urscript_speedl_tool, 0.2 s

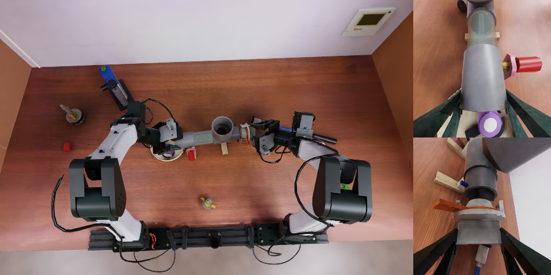R 168 825 333, -77 49 40, -9 -72 69, 54. L -120 824 295, 70 71 10, 14 0 -99, 58. Camera 903, -1 94 35, 100 1 0

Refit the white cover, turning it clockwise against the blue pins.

speedl(in_tool([-0.001, -0.002, -0.001, 0.00, 0.00, 0.00]), a=5) # right
rq_move(136) # right
speedl(in_tool([-0.037, 0.013, 0.020, -0.03, -0.19, -0.11]), a=5) # left
rq_move(124) # left
